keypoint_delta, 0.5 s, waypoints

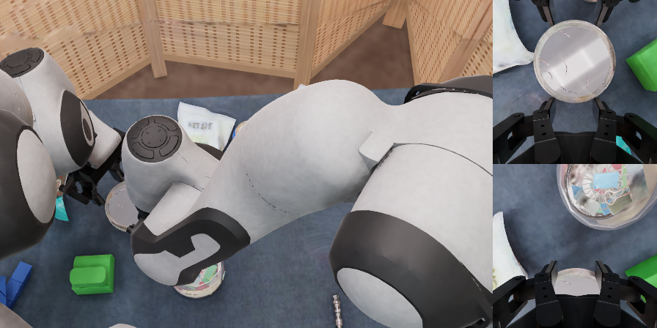R -156 946 393, -13 99 9, -53 1 -85, 46. L -252 946 452, 16 98 -10, -53 0 -85, 46. Camera 1017, 0 88 47, 100 0 0

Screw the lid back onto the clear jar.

R542458466498501490513500492 L540463449519497494508498500
